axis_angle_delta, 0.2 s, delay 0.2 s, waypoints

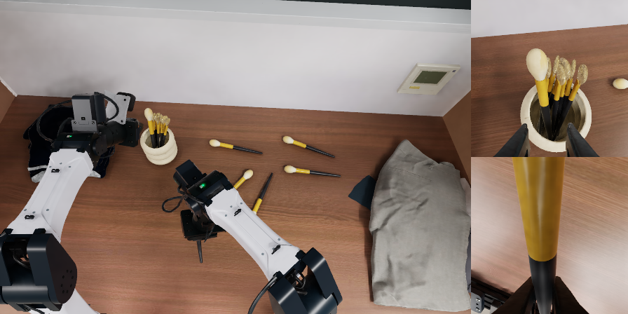R 250 42 128, -16 22 -96, 27 -93 -26, 12. L 521 238 204, 69 -21 -69, -19 -98 11, 26. Camera 65 -45 903, 47 0 -88, 5 -100 2

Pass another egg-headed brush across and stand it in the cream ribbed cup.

right position: 3.3 -6.2 2.8; rotation: 0.25 -0.27 0.93 33.5; gripper: 0.0
left position: -7.9 -6.4 -0.1; rotation: -0.89 -0.07 -0.45 22.0; gripper: 4.6
